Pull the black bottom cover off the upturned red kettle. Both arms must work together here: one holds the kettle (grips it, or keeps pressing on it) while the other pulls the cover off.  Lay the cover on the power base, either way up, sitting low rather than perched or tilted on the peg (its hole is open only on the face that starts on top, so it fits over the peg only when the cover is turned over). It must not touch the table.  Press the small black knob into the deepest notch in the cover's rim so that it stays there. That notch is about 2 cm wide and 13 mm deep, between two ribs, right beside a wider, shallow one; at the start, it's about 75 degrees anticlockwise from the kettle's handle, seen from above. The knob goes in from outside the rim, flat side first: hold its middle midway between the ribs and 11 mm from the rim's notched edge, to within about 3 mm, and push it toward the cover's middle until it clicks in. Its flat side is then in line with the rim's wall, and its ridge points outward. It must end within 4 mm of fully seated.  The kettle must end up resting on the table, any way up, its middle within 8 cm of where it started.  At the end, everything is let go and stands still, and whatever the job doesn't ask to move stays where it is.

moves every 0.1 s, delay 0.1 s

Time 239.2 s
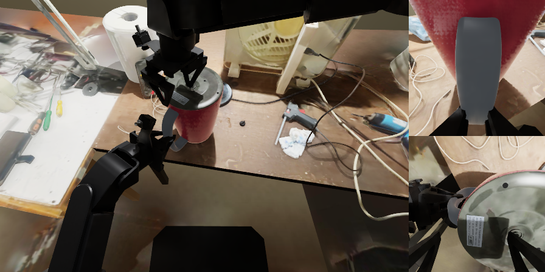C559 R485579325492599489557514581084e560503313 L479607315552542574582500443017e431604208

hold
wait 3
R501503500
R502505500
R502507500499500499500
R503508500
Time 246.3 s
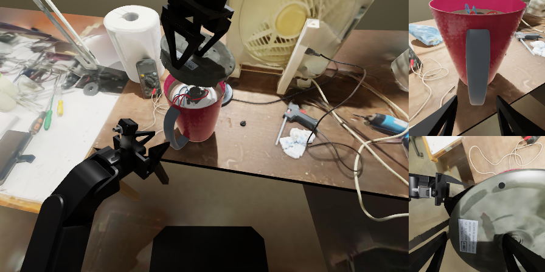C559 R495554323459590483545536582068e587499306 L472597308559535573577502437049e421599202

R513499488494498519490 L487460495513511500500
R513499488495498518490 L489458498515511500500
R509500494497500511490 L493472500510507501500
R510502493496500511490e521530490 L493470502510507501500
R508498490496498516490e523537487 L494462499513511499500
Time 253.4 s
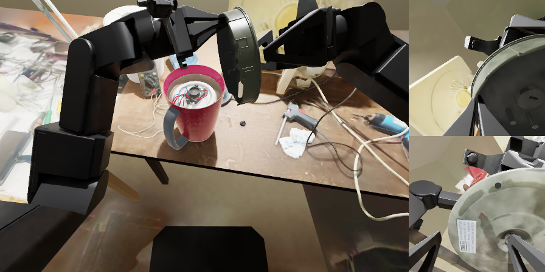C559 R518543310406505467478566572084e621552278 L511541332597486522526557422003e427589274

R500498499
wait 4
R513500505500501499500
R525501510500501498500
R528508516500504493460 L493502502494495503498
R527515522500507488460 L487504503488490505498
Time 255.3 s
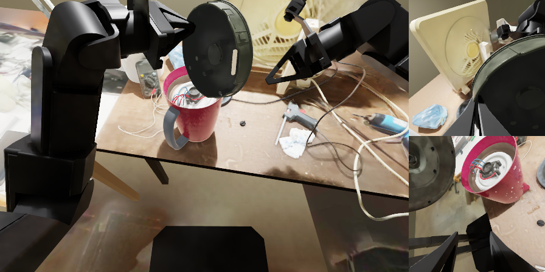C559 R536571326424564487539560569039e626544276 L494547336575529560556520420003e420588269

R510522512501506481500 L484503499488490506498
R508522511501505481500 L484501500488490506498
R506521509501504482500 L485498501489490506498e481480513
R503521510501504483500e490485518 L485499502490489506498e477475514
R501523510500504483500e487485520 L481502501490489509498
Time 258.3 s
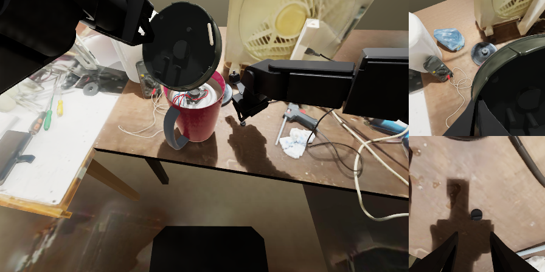C559 R535622340499600499587501550039e595542303 L475553338532576556586500450003e392538285

R500498502 L500501499
hold
L499498500
L499497501
L500498500
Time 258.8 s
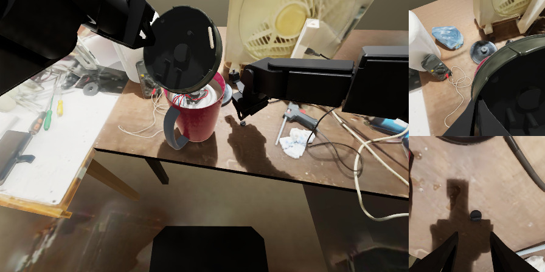C559 R535621341499600500587501549039e594541303 L475553338532577555586500450003e392538285

hold
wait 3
R500509500
R501517501500500499500
R501517498
R500518495
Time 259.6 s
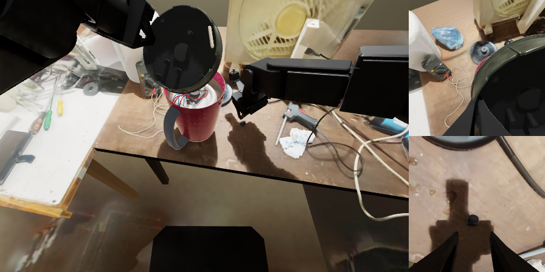C559 R535623343500600501587499549039e593542303 L475553338532577555586500450003e392538285

R500520493
R501519493
R501517493
R501515495
R500515494
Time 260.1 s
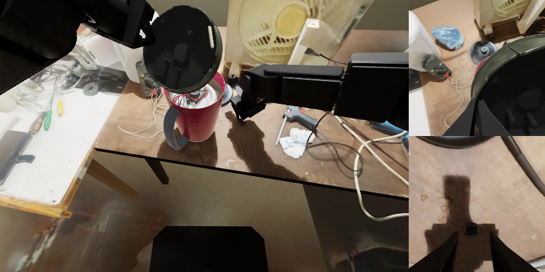C559 R535628343500600501587500549039e592544303 L475553338532577555586500450003e392538285

R500513493
R500513493
R500514493
R500514493
R500511492
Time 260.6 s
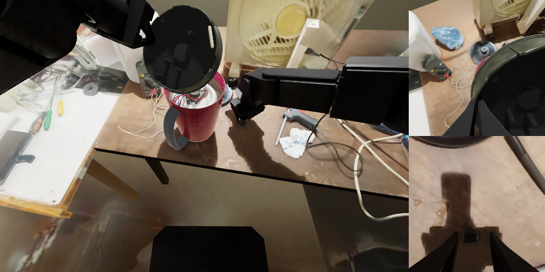C559 R536631343500600501587500549039e591546303 L475553338532577556586500450003e392538285

R499508493
R500507493
R500507493
R500507494499499500460
R499505494499500500460
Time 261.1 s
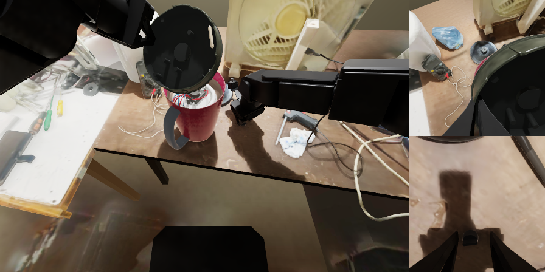C559 R536632342500600500587500549025e591546303 L475553338532577556586500450003e392538285

R500502497499500499475
R499501498499500500482
R499501499500500500482
R499501498500500500482
R500501498
R499501498
R499501498
R499501498
R499501498
R500501498
R499501498
R499501498
R499501498
R500501498
R499501498
R499501498
R500501498
R504488498
R508475498500499501490
R507464497505496503490
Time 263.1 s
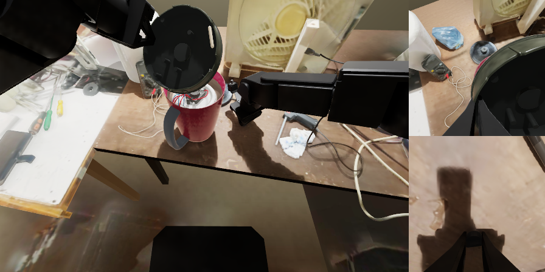C559 R535632340501600498587500550018e593546302 L475553338532577556586500450003e391537285

R509458501510495504490 Le496485500
R506454502514493506490 Le495482500
R500456497515492507490 L496497501
R498459491516491508490
R497459491517489509490e532489482
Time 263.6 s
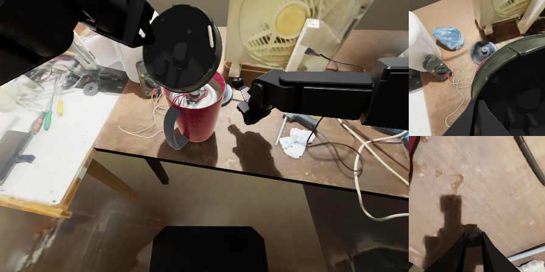C559 R537620335492598517581497559018e604542297 L475553338532576556586501450003e391533286

R498458490516489508490e531490481 Le497487500
R497460489516491509490 Le497486500
R496466483515490509490 L497499500
R497467482515490509490 L499498501
R500465484516490508490
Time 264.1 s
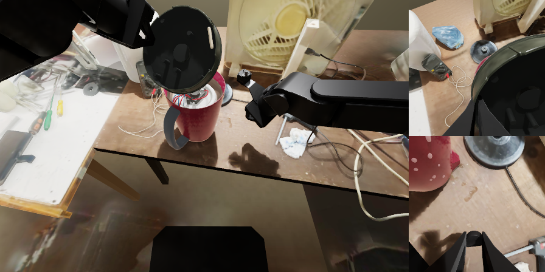C559 R534605331474588541570488570018e616539290 L475554338532577555586500449003e390531286

R500467483515490508490
R499467482514490508490 Le498489500
R500468482515491507490 Le498488500
R500467483515491507490 L502499503
R500470480514490507490 L506500507
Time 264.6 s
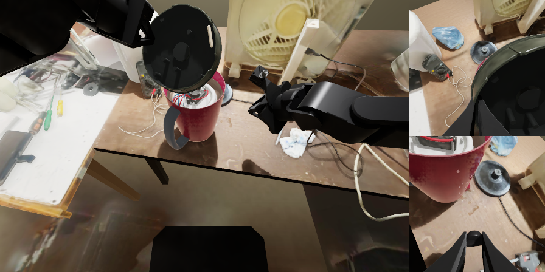C559 R532591325455569557559476577018e625537281 L475553338532577556586500450003e390528286

R500470482515490507490e520495476 L506500506
R501471481514491507490e519495476 L505500505
R501470482514491508490 L504500503
R501464486516491508490 L504500503
R501467486515492507490 L504500503
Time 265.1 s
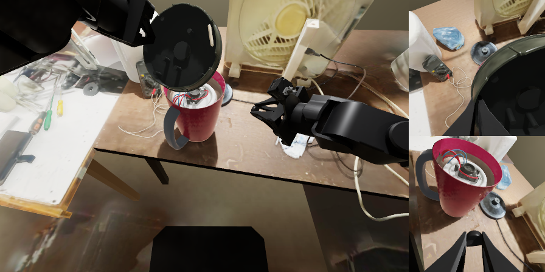C559 R530579316436546562549462579018e631536272 L475553339532577556586501450003e390528286

R500469484515492507490 L504500503
R497467487515491507490 L503499502
R496468490515491506490 L501499502e500493501
R492464498516492507490 Le499493500
R488463501515492507490
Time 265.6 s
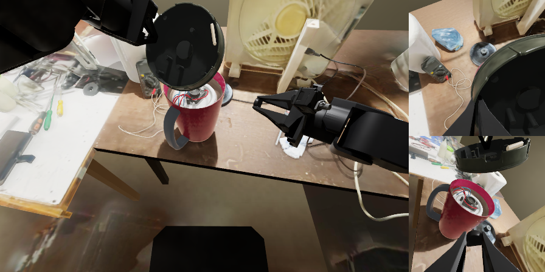C559 R526567310422522558542449575018e634534268 L476553339532577556586501449003e391527287

R483462508516492506490e496502506
R482466513514494505490e493503511
R487474515510497505490
R491484513507498502490
R493483514507499502490
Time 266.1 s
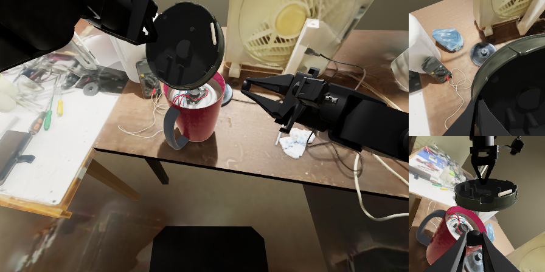C559 R518558312415507552538440571018e632536272 L476553340532576556586500449003e391527287

R491480514507499502490
R493480514507499501490
R497482511506500501490
R498485511505501501490
R496486510505501500490
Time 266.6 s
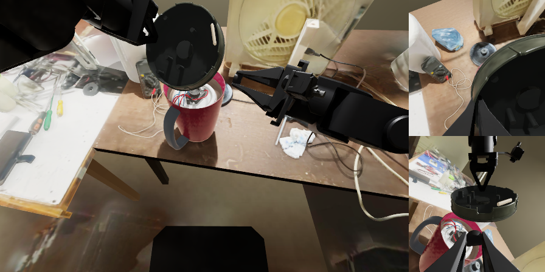C559 R514556314413503549537439570018e629538275 L476553339532577555586500449003e391527287

R495486511504501500490
R495485512504501501490
R496485513505501501490
R498487511504501500490
R501486509504501500490
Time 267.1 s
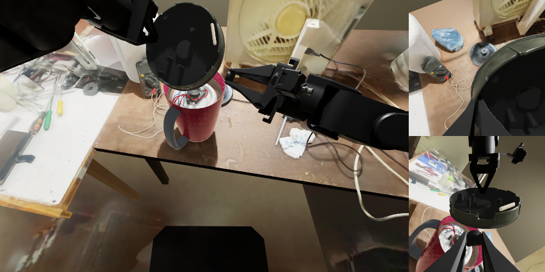C559 R511556315413503549537438569018e627539278 L476553339532577556586500449003e391527287

R503485508504501501490
R503486508504501501490
R503487508504501500490
R503487508503502500490
R503489506503501500490
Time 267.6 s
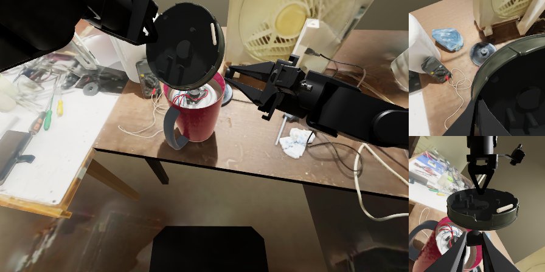C559 R511554317413501549538436567018e627538278 L476553339532577556586500449003e391527287

R502495503
R502497502
R501498502
hold
hold
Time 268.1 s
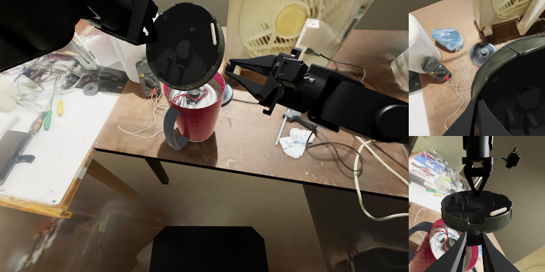C559 R511552317413500549538436567018e627537278 L476553339532577556586500449003e391527287

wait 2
R499498500500502500490
R498497501500503501490
R495496499
R491498497
R489499497
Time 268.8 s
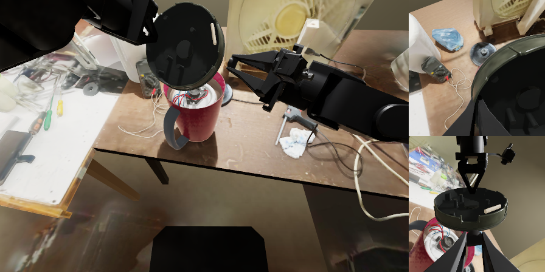C559 R511552319415500553540436565018e626537279 L476553339532577556586500449003e391527287

R491499499
R492500501
R493500502
R491499502
R492499503
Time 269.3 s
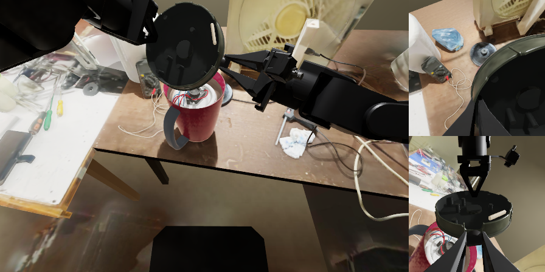C559 R508552319415500552540436566018e624539281 L476553340532577556586500450003e391527287

R492499504
R493500504
R494499502
R496500501
R498500500
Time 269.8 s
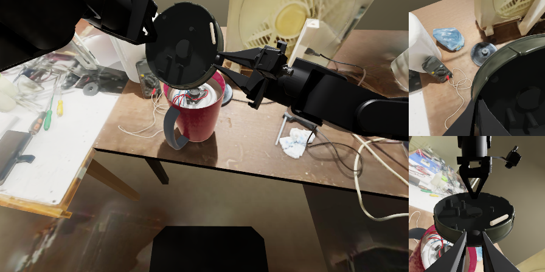C559 R506552321415500552540436566018e622539283 L476553340532577556587500450003e391527287

R498500500
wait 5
R500500498500500500514
R502500498500500500512
R502500497500500500516
R503500496500500500506
R510501492
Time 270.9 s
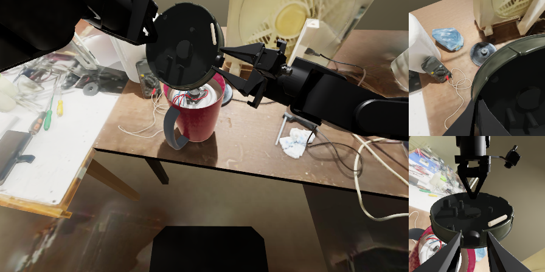C559 R506551321415499553541435564033e623539282 L476553340532577556586500450003e391527287

R516502487
R525502483
R526502479
R520503481
R515502482
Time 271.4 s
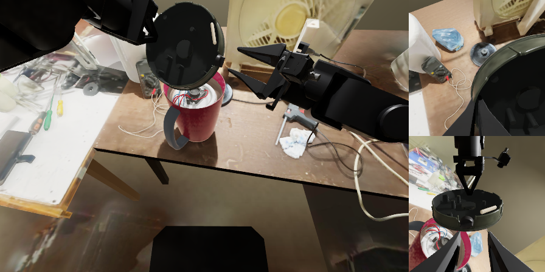C559 R515550319416498554542434563034e628536276 L476553340532576556586500450003e391527287

R512501482498498500500
R513502483
R511503485
R509503485497499500500
R509503486
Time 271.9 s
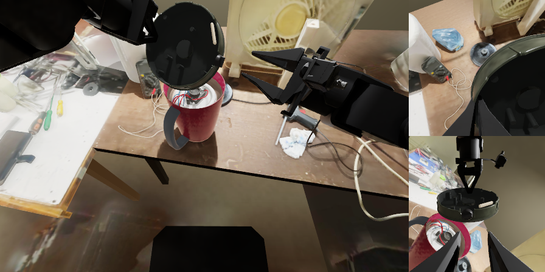C559 R520550315415498553541434563034e633534271 L476553340532577556586500450003e391527287

R508503486
R508504486
R507504486
R505504488
R502504489e504503491
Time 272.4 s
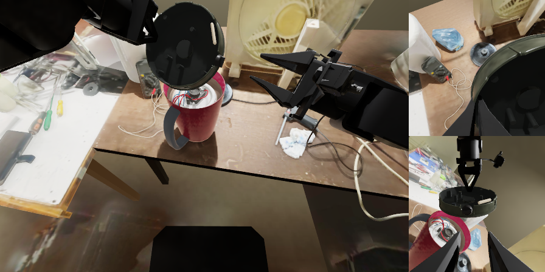C559 R523550314416498554541434563034e635533268 L476553340532577556586500450003e391527287

R501504489e503504493
R502501491
R502498493
R501498492
R501499494
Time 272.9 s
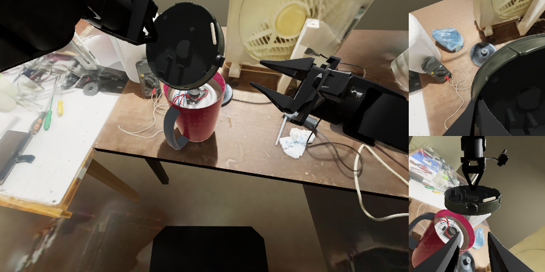C559 R523551312415500552540435565034e635534267 L476553340532577556586500450003e391527287

R501500496
hold
hold
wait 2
L507505505494495501498
L514509511488490502498
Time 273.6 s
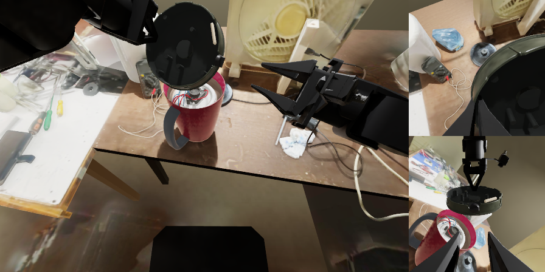C559 R523552311415500552540436565034e636534266 L475554340529579554589499454003e394526290

L524508517488489502498
L524506518488488502498
L518509518487487502498e537477528
L517509519487486503498e537474525
L515505521489486505498
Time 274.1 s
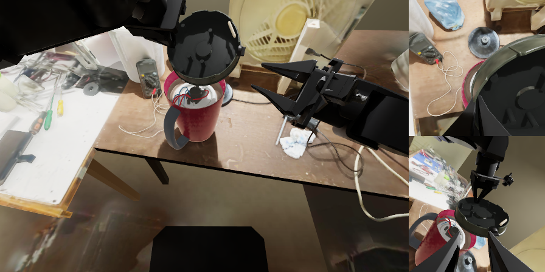C559 R523552311415500552540436565034e636534266 L485560345516592536597493475003e410521302

L519507520488487503498
L519510518486487502498
L517510519487485503498e541479516
L509503515493490502498e526477509
L506498517497492504498
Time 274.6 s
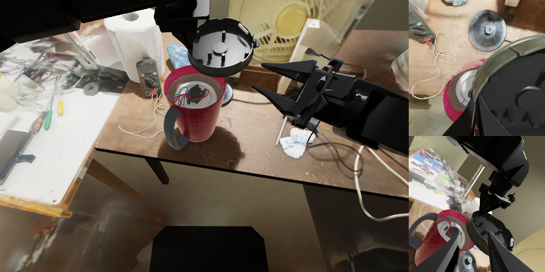C559 R523552311415500552540436565034e636534266 L495565351506598517600494495003e427514310

L508502513493491502498
L510507513492491502498
L510503507496495501498e521485504
L505500508497495501498e516482502
L500496511498495503498
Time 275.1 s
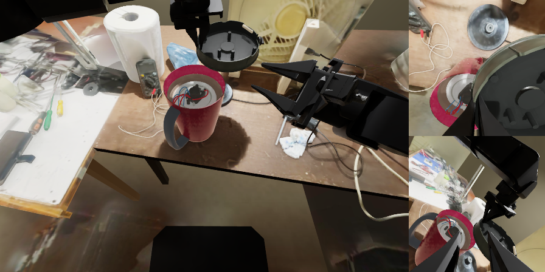C559 R523552311415500552540436565034e636534266 L497568354503600506600497507003e437509313

L505499510497494501498
L508503506496495501498
L507503506496496501498e520487501
L506502506496495501498e520484501
L501496510501496503498
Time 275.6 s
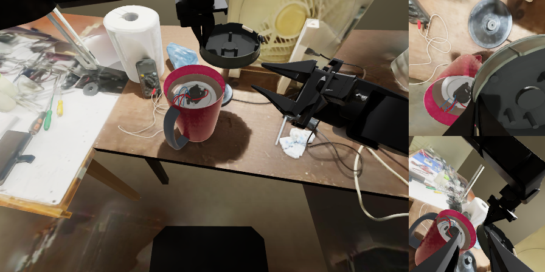C559 R523552311415500552540436565034e636534266 L500570356501600498599499515003e443505314

L501496507
L501499502
hold
hold
hold
hold
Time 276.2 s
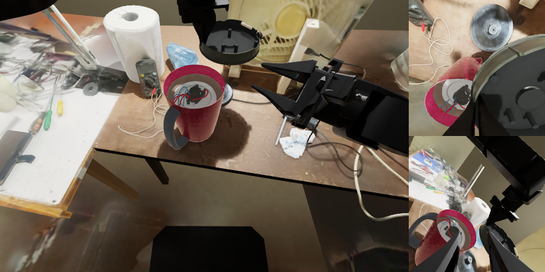C559 R523552311415500552540436565034e636534266 L500569358501600500599499517003e446503314

hold
hold
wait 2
L496500515
L493502529499501500498
L489502539
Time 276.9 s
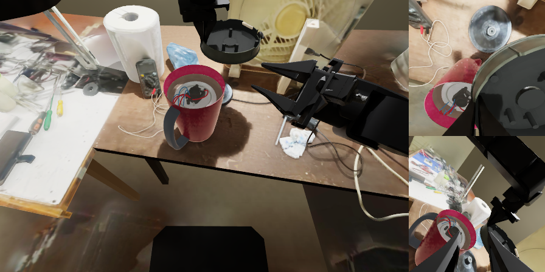C559 R523552311415500552540436565034e636534266 L500570362502600498599499514003e449503314

L489500529501497501498
L489508525500497500498
L490518526e520507502
L490518523500497500498e522506501
L489527516500497502498
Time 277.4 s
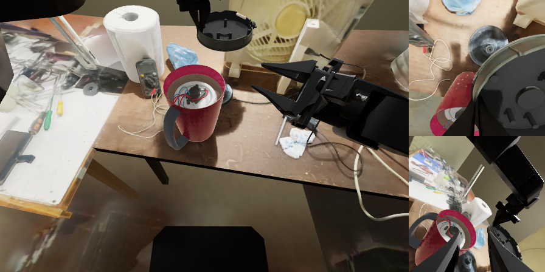C559 R523552311415500552540436565034e636534266 L497573376502600499599498515003e457505314

L490533513
L493532507
L494535501
L496535500
L496538497
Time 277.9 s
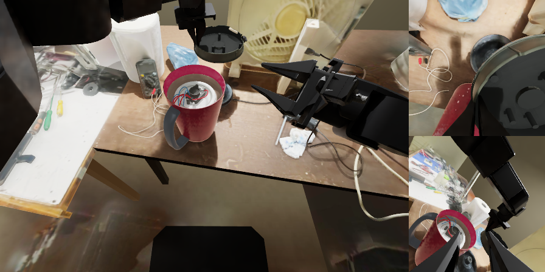C559 R523552311415500552540436565034e636534266 L495586380502600500599498516003e462514315

L497543493
L497542493
L498533495
L498529495
L498525496
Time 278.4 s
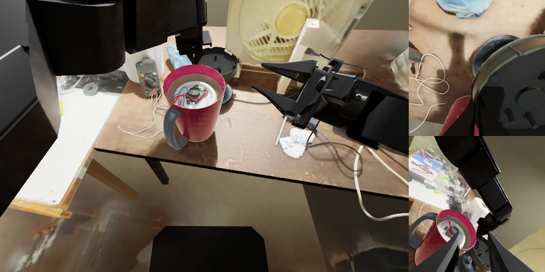C559 R523552311415500552540436565034e636534266 L493604378501600500599499516003e463524315

L498524496
L498520496
L499516496
L499513497
L499512497
